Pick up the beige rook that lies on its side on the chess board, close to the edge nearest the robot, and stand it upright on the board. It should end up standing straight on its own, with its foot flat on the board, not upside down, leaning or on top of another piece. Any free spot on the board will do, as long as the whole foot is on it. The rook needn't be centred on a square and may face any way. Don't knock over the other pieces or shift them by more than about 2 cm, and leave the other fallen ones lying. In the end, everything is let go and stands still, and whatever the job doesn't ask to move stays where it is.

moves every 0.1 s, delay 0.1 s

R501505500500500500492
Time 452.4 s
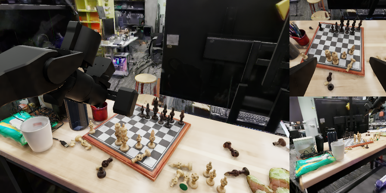C527 R480556358529564571593500462086

R502508501500501500493
R505520502501503500493
R507528503503503499495
R510537503503505499491
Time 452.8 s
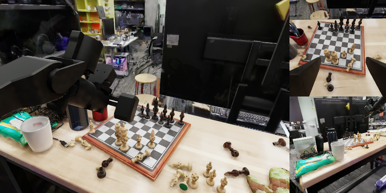C527 R481564359531563572592501460070

R511540502504507499495
R512543502503508500492
R511544501503508501500
R511544501502508501491
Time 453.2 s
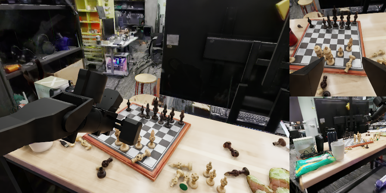C527 R486581360538560571587502451057

R511545501502509501495
R511544502501508501495
R512544502501508501500
R511540504501507501500
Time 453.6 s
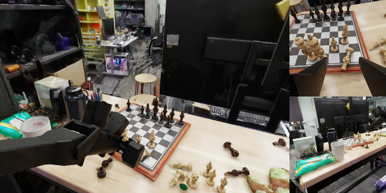C527 R490599361545559567581504442047

R511536505501506500500
R509528506501504500500
R508523506
R506514505500502500500
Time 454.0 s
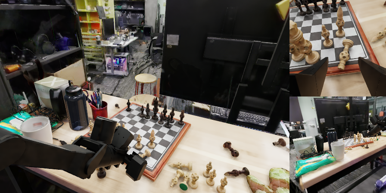C527 R494612363549559564577505437049

R505508504
R502503502
R501500501
hold
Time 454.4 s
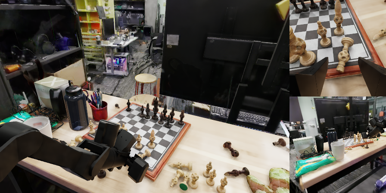C527 R495614364550559564576505436049

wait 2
R501502501
R503504502
R505509504
R506511507500501500500
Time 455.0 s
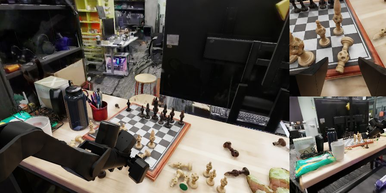C527 R496616364550559563576505435049

R506512508
R506512508
R506510506
R505508506
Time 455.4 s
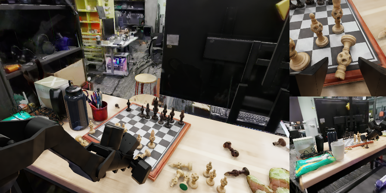C527 R498621367550559563576505435049

R503505504501501500500
R501503502
R501502500500501500465
R500501500499500500465
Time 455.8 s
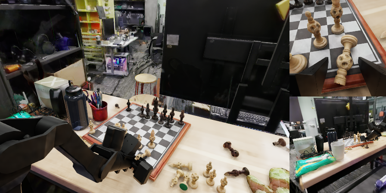C527 R499622368551558563575505434035

R499501500499499500480
R499501501500499500494
R500500500500500500494
R500500500500500500494
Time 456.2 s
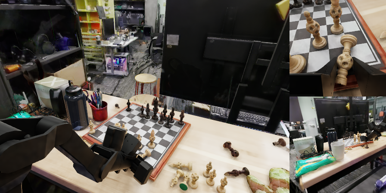C527 R499622368551558563575505434021

R500500500500500500504
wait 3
R498497498
R497493496501501501500
R497484493507507508500
R498476493513512515500
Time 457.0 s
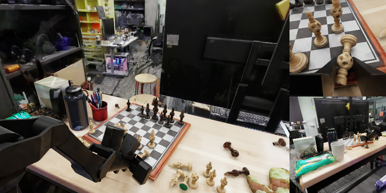C527 R498619367551559563573510432021

R501476495519519523500
R504478497522524527500
R506481499523526530500
R508483500523526530500
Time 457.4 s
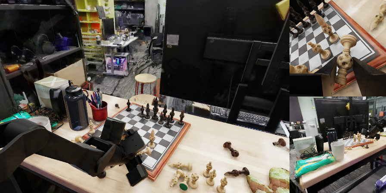C527 R499611365549560563538551423021

R509486501523526531500
R509487501522526531500
R509490501521526532500
R509492502520526532500
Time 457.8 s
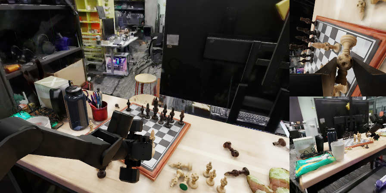C527 R502607365546562564483577438021

R510494502519527532500
R510496502518528533500
R509499501516528533500
R509501501515528534500
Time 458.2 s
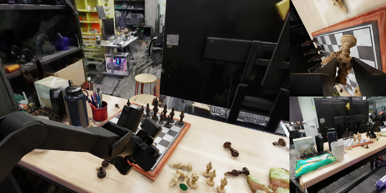C527 R505606366541567562430567474021

R508504501514527532500
R507506502512526529500
R506508502509521523500
R506510501506517519500
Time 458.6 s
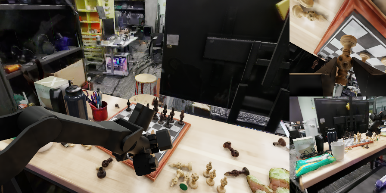C527 R508609366534573559407534512021

R503509501504510512500
R502508500502505506500
R501505500
hold
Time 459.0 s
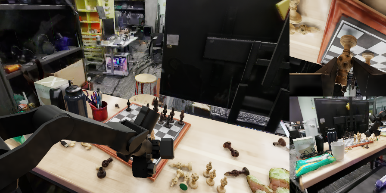C527 R508612367531575559405522522021

hold
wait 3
R500501500
R500503500
R500505500501500499500
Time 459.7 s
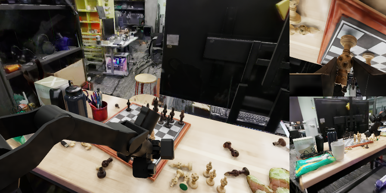C527 R508612367531575559405522522021

R500505499
R500505499
R500503500
R499505500
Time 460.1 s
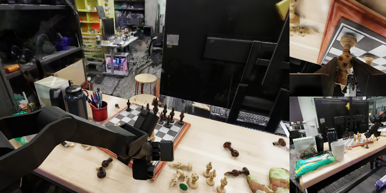C527 R508614367532574560405523522021

R500504500
R500504499
R499505500
R500504500
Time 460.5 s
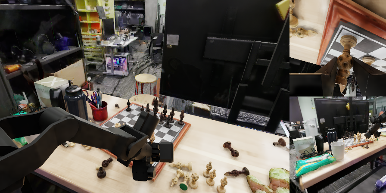C527 R509615367532573560405523522021

R500505500
R500500500
R500500500500500500500
hold
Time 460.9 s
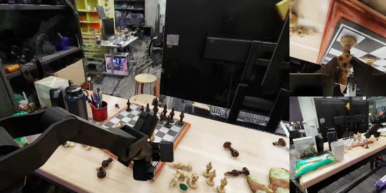C527 R509615367532573560405523522021

hold
hold
R500501499500500500531
R500500500500500500531
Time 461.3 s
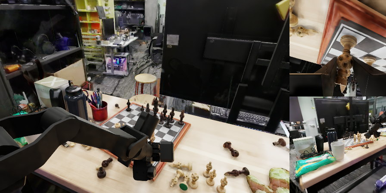C527 R509615367532573560405523522031

R498498498500500500520
R498494496
R495487491
R493481486
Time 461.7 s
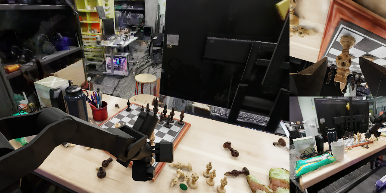C527 R508613365532573560405523523051

R491473484500501500500
R491469483
R492471485
R494473488
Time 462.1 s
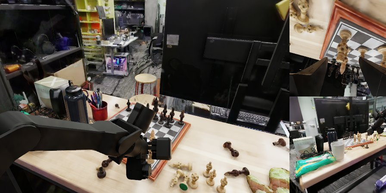C527 R504602359533573560406523523051

R496481492
R497488495
R499495498
hold
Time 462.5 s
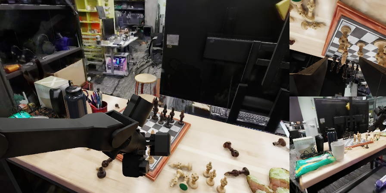C527 R503596356533573560406523524051

hold
hold
hold
hold
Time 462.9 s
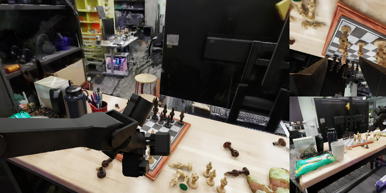C527 R503596356533573560406523524051

hold
hold
hold
hold
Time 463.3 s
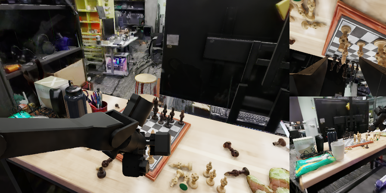C527 R503596357533573560406523524051

hold
hold
hold
hold
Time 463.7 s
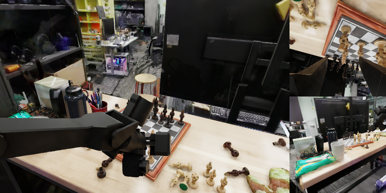C527 R503596356533573560406523524051

done
